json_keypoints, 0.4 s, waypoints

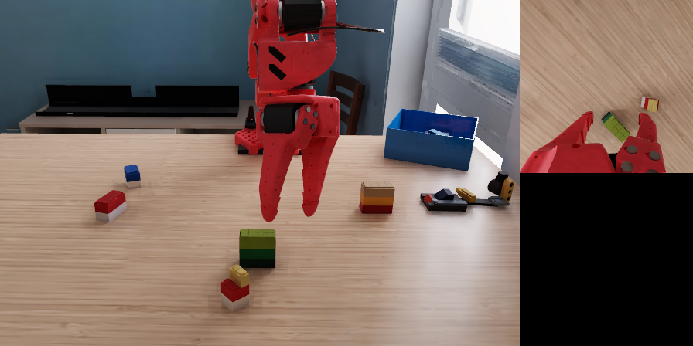R 286 15 60, 31 2 -95, 71 -67 21, 44. Camera 652 -14 245, -92 -1 -40, -1 100 0
{"arm": {"points": [248.4, 11.9, 174.2, 263.1, 36.3, 53.3, 308.3, -6.7, 67.0]}}

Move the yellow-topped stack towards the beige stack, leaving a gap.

{"arm": {"points": [273.5, -36.7, 173.2, 308.6, -14.5, 56.1, 339.8, -68.6, 73.0]}}
